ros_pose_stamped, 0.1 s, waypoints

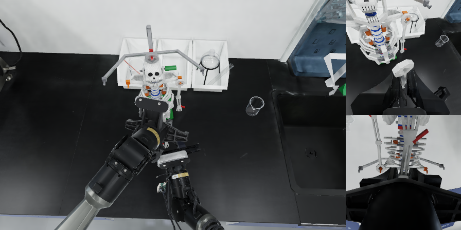R 440 16 223, 96 27 10, -27 96 -2, 17. L 447 21 275, 68 -24 -69, -25 -97 9, 8. Camera 170 -13 839, 47 2 -88, 4 -100 0
right_pose: {position: {x: 0.4401, y: 0.0157, z: 0.2235}, orientation: {x: -0.099, y: 0.664, z: 0.093, w: 0.735}}
right_gripper: {position: 0.0165}
left_pose: {position: {x: 0.4466, y: 0.0207, z: 0.2746}, orientation: {x: 0.915, y: -0.097, z: 0.380, w: 0.090}}
left_gripper: {position: 0.0083}

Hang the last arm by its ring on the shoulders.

right_pose: {position: {x: 0.4391, y: 0.0173, z: 0.2234}, orientation: {x: -0.099, y: 0.664, z: 0.091, w: 0.736}}
right_gripper: {position: 0.0000}
left_pose: {position: {x: 0.4455, y: 0.0214, z: 0.2787}, orientation: {x: 0.911, y: -0.107, z: 0.387, w: 0.089}}
left_gripper: {position: 0.0000}
